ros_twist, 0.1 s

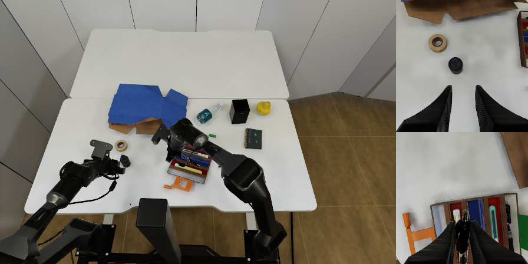R 321 41 125, 14 18 -97, 92 -39 6, 14. L 236 258 167, 56 -11 -82, -20 -98 -1, 26. Camera -144 -48 997, 54 0 -84, 4 -100 3

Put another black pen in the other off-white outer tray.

right_twist: {linear: {x: -0.037, y: 0.001, z: -0.053}, angular: {x: -0.15, y: 0.13, z: 0.08}}
right_gripper: {position: 0.000}
left_twist: {linear: {x: 0.000, y: 0.000, z: 0.000}, angular: {x: 0.00, y: 0.00, z: 0.00}}
left_gripper: {position: 0.027}
